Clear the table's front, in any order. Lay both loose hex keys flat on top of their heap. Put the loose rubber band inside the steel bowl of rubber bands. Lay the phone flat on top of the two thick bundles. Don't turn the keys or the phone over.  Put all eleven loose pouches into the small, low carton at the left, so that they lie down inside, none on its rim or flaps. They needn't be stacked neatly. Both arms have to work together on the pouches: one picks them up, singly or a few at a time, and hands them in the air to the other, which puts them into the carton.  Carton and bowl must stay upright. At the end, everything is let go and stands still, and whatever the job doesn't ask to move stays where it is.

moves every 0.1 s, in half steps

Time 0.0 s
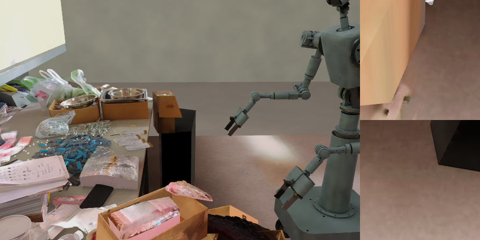C520 R583730813441581498491496600088e716663826 L620739605441581493488500599088e753662614 E500538

R502482496500502498500 L510492497498514498500 B500500501
R499460494500502496500 L522484500497526494500
R497440488501504494500 L535474493493542489500
R499424484501506494500 L545468492489556487500
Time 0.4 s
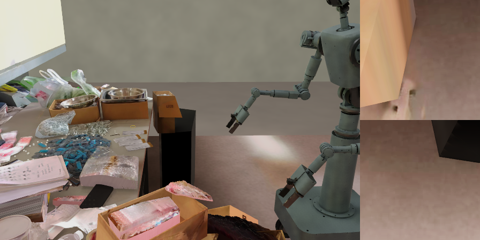C520 R585723810445584499494497600088e714664823 L625735604445584503513504599088e754657594 E500538

R500410480499506494500 L551464486487562487500
R500406480499506492500 L553462489489562485500
R498398478499508490500 L553462487489564485500
R500396476499508490500 L551462488489564485500
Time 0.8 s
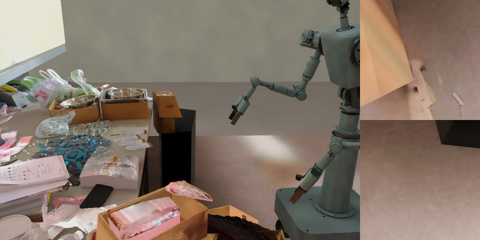C520 R587705805453588500498499600088e706663818 L636728601460590518557508582088e749640560 E500538

R498394476501508492500 L553464487487562485500
R500396478501508492500 L551462488489562487500
R500396476499508490500 L551462488489562485500
R498396476499508492500 L551462488487562485500
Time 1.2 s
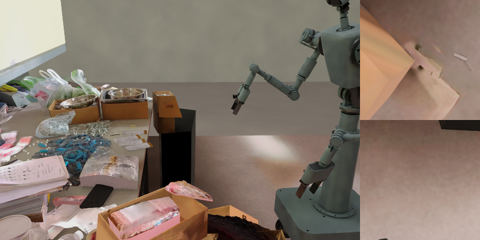C520 R589685800462593502504500600088e691661812 L647721597481595523588507546088e736621540 E500538

R498394476499508492500 L551462488489564487500
R502396476499508490500 L551462490489564485500
R500398478499508492500 L551462490489562485500
R500402478499506492500 L547462494491560485500
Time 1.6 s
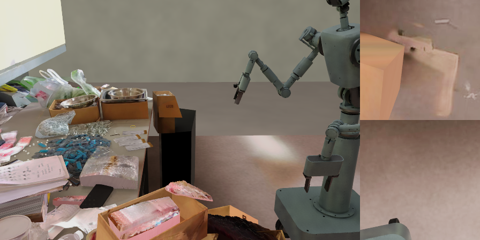C520 R592665794471596502509501600088e673654805 L658713594502598518600498500088e726608533 E500538

R500410480501506492500 L547464492491560485500
R497416484501508494500 L545464496491560487500
R499436488500506496500 L536472499493544491500e470484497
R497452492500504498500 L526480502497532494500e476486498
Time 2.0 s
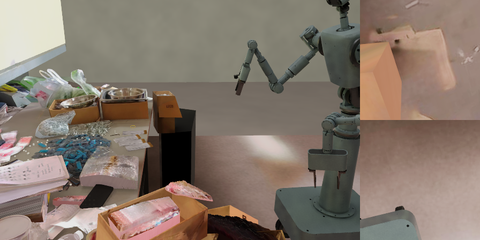C520 R592651790475597503513501599088e661646801 L666708591515598509594488467088e719604532 E500538

R496472498 L514490503498516496500
R496488504 L503496508
R497494506 L503498510
R497494506 L503500508
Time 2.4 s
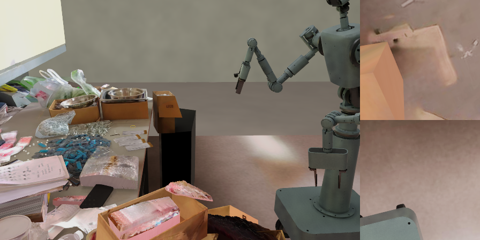C520 R592649789476597503513501599088e658644800 L667706591517598506591487461088e718603532 E500538

R498494504 L503500508
R498496504 L505500510
R498498504 L503500506
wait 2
B505500501
B510499503
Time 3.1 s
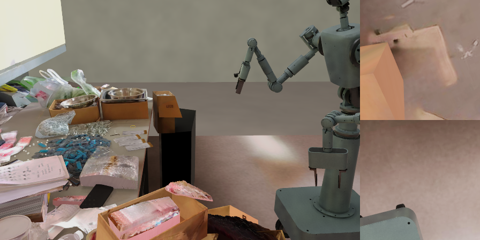C520 R592649789476597503513500599088e658644800 L667706591517598506591487461088e717603532 E500538

B515499503
B518499503
B519498504
B519498504
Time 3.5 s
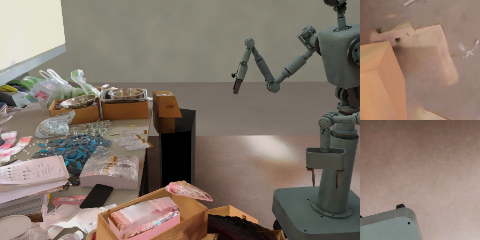C520 R587649788476597503513500599088e653644800 L664706590517598507591487461088e715603531 E500538

B519497504
B519497504
B519497504
B519498504
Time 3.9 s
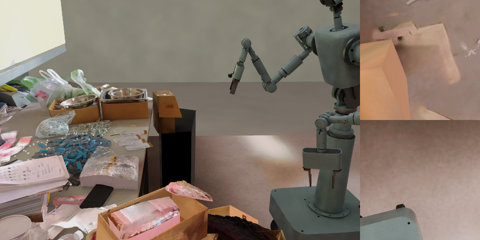C520 R582649787476597503512500599088e648644799 L660706590517598507592487462088e711603531 E500538

B519498504
B519498504
B519498504
B519497504
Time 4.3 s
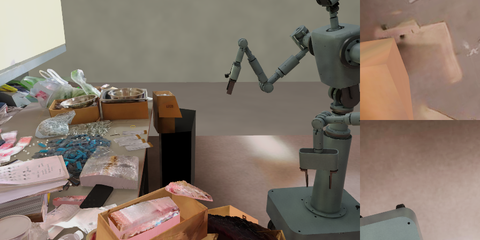C520 R576649786476597502511500599088e642644798 L656706589517598507592487463088e708603531 E500538

B519497504
B519497504
B519498504
B519498504
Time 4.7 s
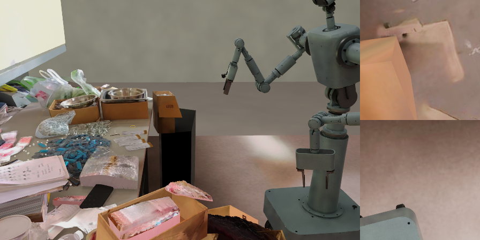C520 R571649785476597502510500599088e637644798 L652706589517598507592487463088e704603531 E500538

B519498503
B519498504
B519497504
B520497504
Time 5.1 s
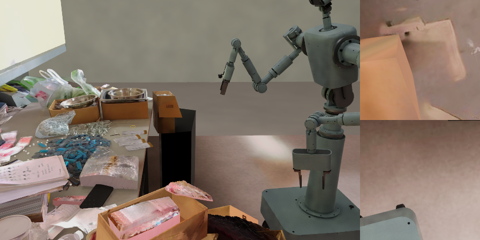C520 R566649784476597502510500600088e632644797 L648706588517598507592487464088e701603531 E500538

B520497504
B520498504
B519498504
B519498504
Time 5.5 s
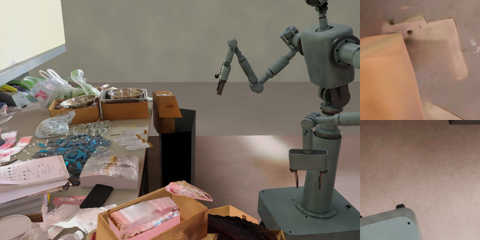C520 R560649782476597502509500600088e626644796 L644706587517598507593487465088e697603530 E500538

B519498504
B519497504
B519497504
B519497503
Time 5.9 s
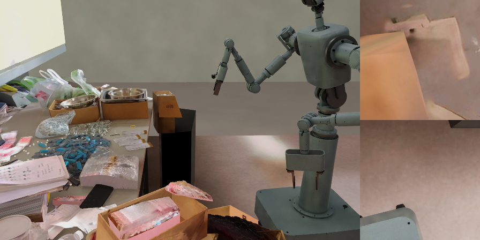C520 R555649781476597502508500600088e620644795 L640706587517598507593487465088e693603530 E500538

B519497504
B519498504
B519498504
B519498504
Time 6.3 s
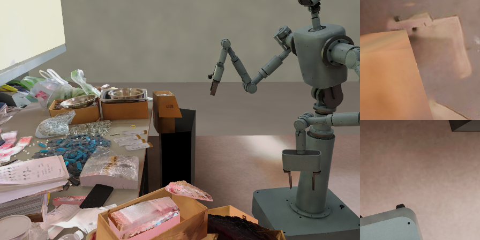C520 R549649780476597501508500600088e615644794 L636706586517598507593487466088e690603530 E500538

B519498504
B519498504
B520497504
B520497504
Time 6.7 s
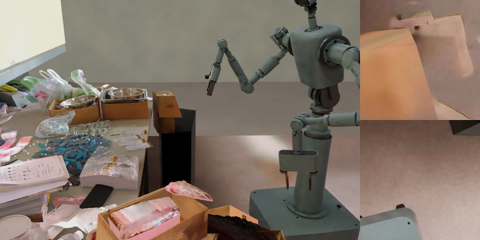C520 R544649778476597501507500600088e609644793 L632706585517598508593487467088e686603529 E500538

B520497504
B519497504
B519498503
B519498504
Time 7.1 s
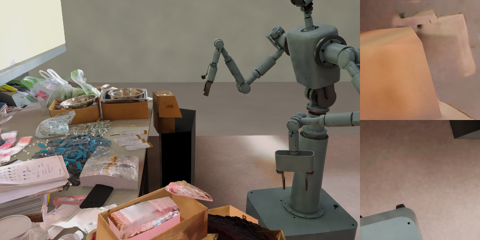C520 R538649777476597501506500600088e604644793 L628706584516598508594487467088e683603529 E500538

B519498504
B519498504
B519498504
B519498504
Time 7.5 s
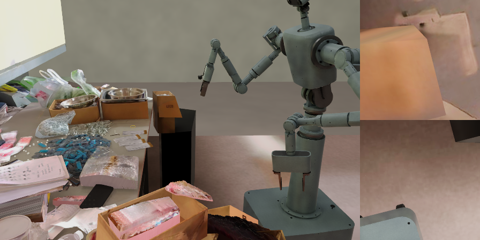C520 R533649775476597501505500600088e598644791 L624706584516598508594487468088e679603529 E500538

B519497504
B519497504
B519497504
B519498504
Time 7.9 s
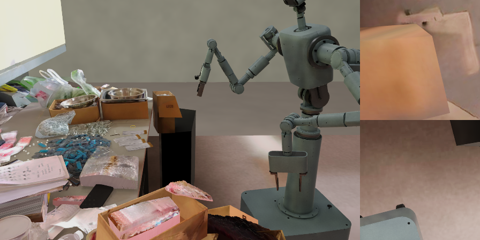C520 R528649774476597501505500600088e593644791 L620706583516598508594487469088e676603528 E500538

B519498504
B519498504
B520498504
B520498504
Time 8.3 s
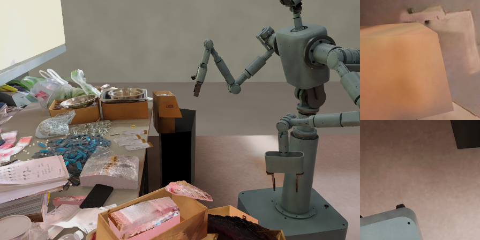C520 R522649772476597501504500600088e587644789 L616706582516598508594487469088e672603528 E500538

B520498503
B519498504
B519498504
B519498504
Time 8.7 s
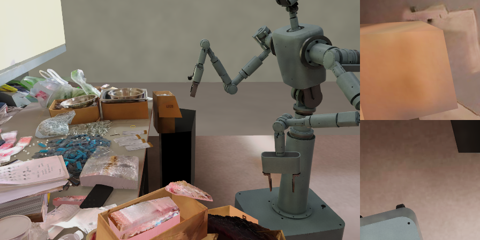C520 R517649771476597500503500600088e582644788 L612706581516598508595487470088e668603527 E500538

B519498504
B519498504
B519498504
B519498504
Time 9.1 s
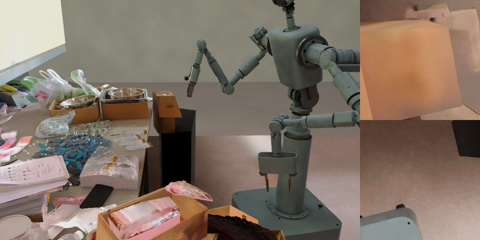C520 R512649769476597500502500600088e577644787 L609706580516598508595487471088e665603527 E500538

B519498504
B519499504
B519499504
B520499504
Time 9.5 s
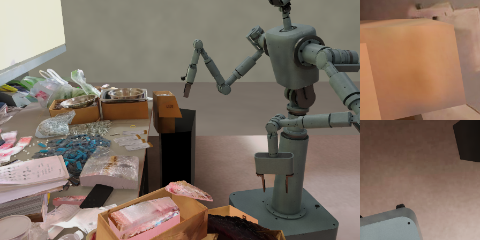C520 R506649768476597500502500600088e571644786 L604706579516598508595487472088e661603527 E500538

B520499503
B520499504
B519499504
B519499504
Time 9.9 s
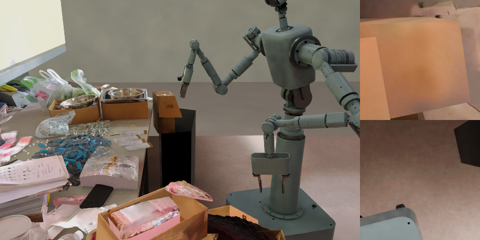C520 R501649766476597500501500600088e565644785 L600706579516598509595487472088e658603526 E500538

B519499504
B519499504
B519499504
B519499504
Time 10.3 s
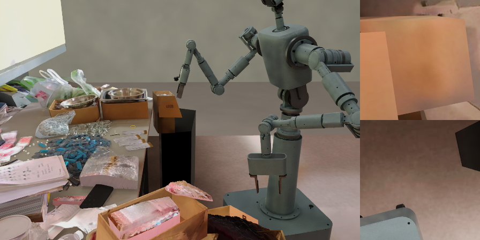C520 R496649764476597500500500600088e560644784 L596706578516598509595487473088e654603526 E500538

B520499504
B520499504
B520499504
B519499504
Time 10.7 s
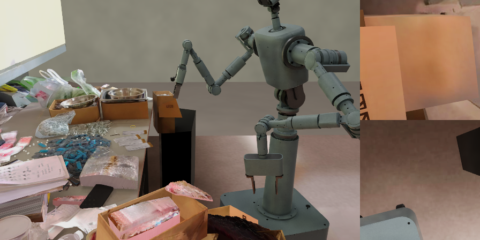C520 R490649763476597500499500600088e554644783 L592706577516598509596487474088e651603525 E500538

B519500504
B519500504
B519500503
B519499503
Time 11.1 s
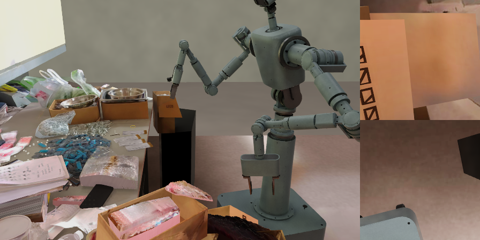C520 R485649761476597499499500600088e549644781 L589706575516598509596487474088e647603524 E500538

B519499504
B519499504
B520499504
B520499504
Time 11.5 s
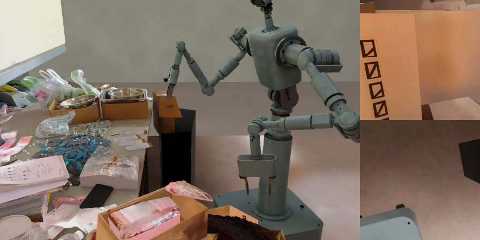C520 R480649759476597499498500600088e544644780 L585706574516598509596487475088e644603524 E500538

B520499504
B520499504
B519499504
B519499504
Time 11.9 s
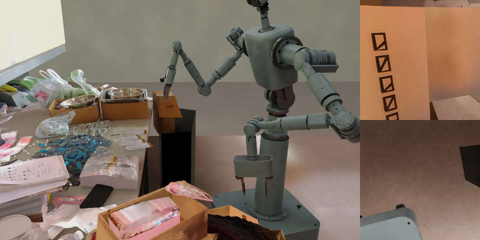C520 R475649757476597499497500600088e538644778 L581706573516598509596487476088e640603523 E500538

B519500504
B519500504
B519500504
B519499504
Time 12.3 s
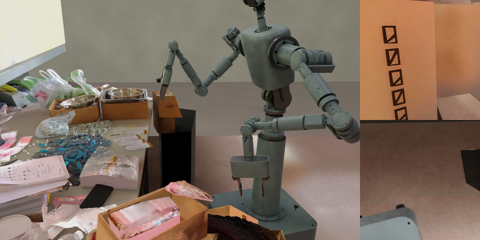C520 R470649755476597499497500600088e533644777 L577706572516598509596487476088e637603522 E500538

B519499504
B520499504
B520499504
B520499504
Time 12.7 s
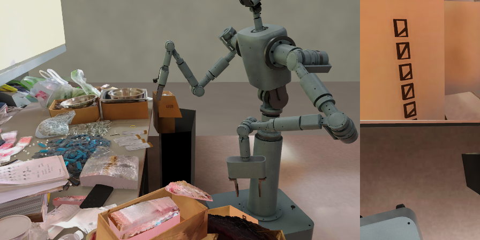C520 R465649753476597499496500600088e528644776 L574706571516598509596487477088e634603522 E500538

B520499504
B519499504
B519499504
B519499504
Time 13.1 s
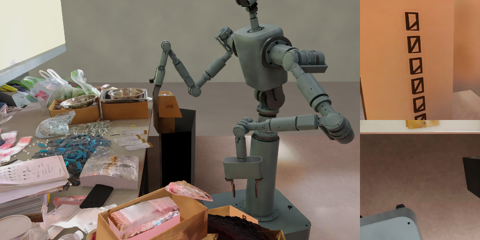C520 R459649751476597498495500600088e522644774 L569706570516598509597487478088e630603521 E500538

B519499504
B519499504
B519500504
B519500504
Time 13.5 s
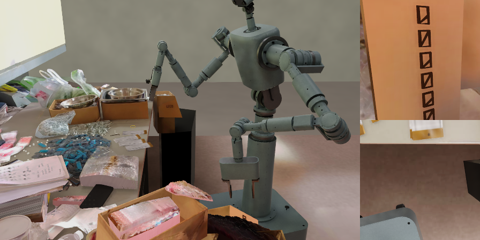C520 R455649749476597498494500600088e517644772 L566706569515598510597487479088e627603520 E500538

B520500504
B520499503
B520499504
B520499504
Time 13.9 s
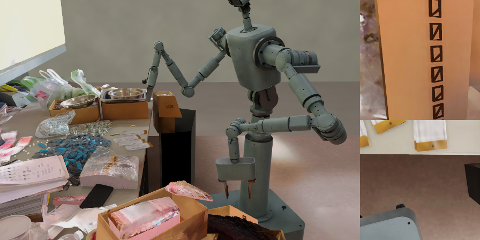C520 R449649747476597498494500600088e511644771 L561706567515598510597487479088e623603519 E500538

B519499504
B519499504
B519499504
B519499504
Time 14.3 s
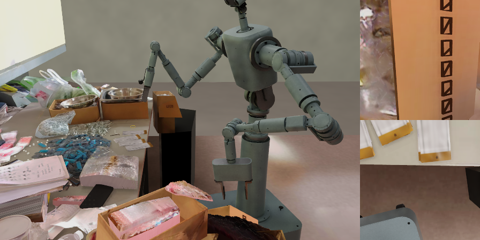C520 R444649745476597498493500600088e507644769 L558706566515598510597487480088e620603518 E500538

B519499504
B520499504
B520499503
B520499504
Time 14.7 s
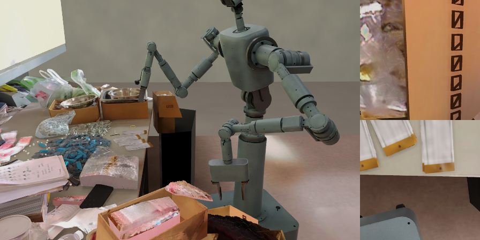C520 R438649743476597498492500600088e501644767 L554706565515598510597487481088e616603517 E500538

B519500504
B519500504
B519500504
B519499504
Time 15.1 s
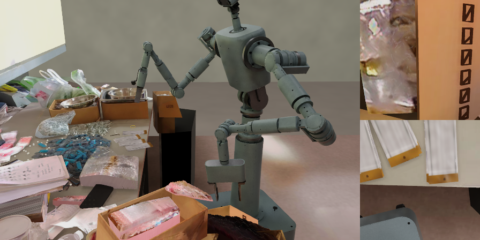C520 R433649740476597498491500600088e495644765 L550706563515598510597487481088e612603516 E500538

B520499504
B520499504
B520499504
B519499504
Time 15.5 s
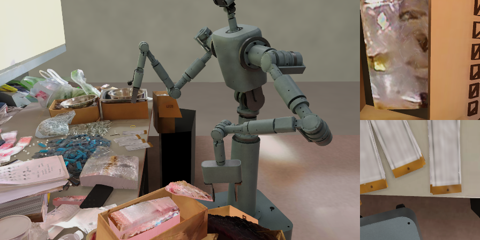C520 R428649738476597497491500600088e490644763 L546706562515598510598487482088e609603515 E500538

B519499504
B519499504
B519499504
B520499504
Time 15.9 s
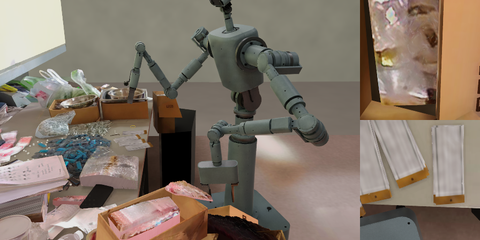C520 R423649736476597497490500599088e485644762 L543706560515598510598487483088e605603515 E500538

B520499504
B520499504
B515500502
B509500501
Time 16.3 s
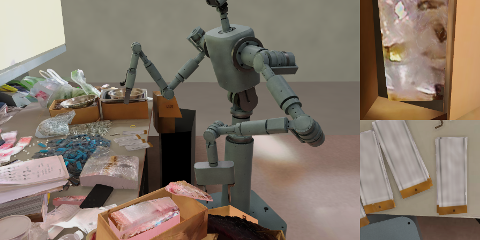C520 R419649734476597497489500599088e480644760 L539706559515598510598487484088e602603514 E500538

hold
hold
hold
hold
E470585
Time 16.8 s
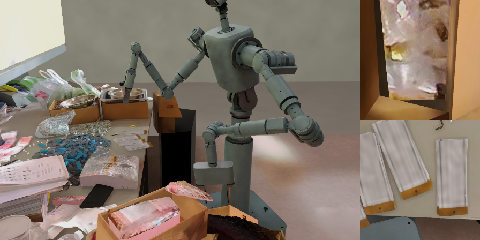C520 R418649733476597497489500599088e479644760 L538706559515598510598487484088e602603513 E499540

E470585
E487543
E499507
hold
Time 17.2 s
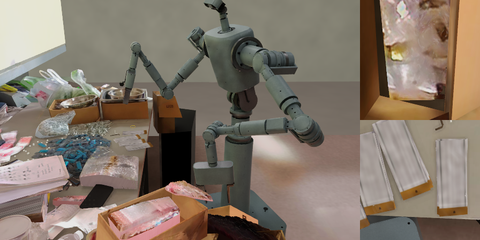C520 R418649733476597497489500599088e480645760 L538706559515598510598487484088e602603513 E494555

hold
R500522508499500496486
R500546518499500494486
R500580533503500488495
